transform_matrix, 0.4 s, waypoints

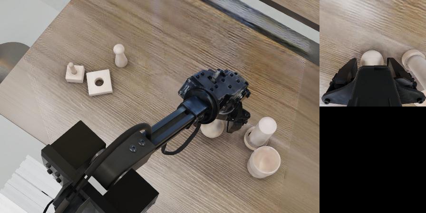R 292 -61 45, 1 -1 -100, 36 -93 1, 51. Camera 59 -96 748, 28 17 -95, 53 -85 0
matrix: 0.931 0.365 0.007 0.292 0.365 -0.931 -0.010 -0.061 0.003 0.012 -1.000 0.045; gripper: 0.051

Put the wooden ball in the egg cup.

matrix: 0.932 0.362 -0.005 0.291 0.362 -0.932 0.005 -0.061 -0.003 -0.006 -1.000 0.024
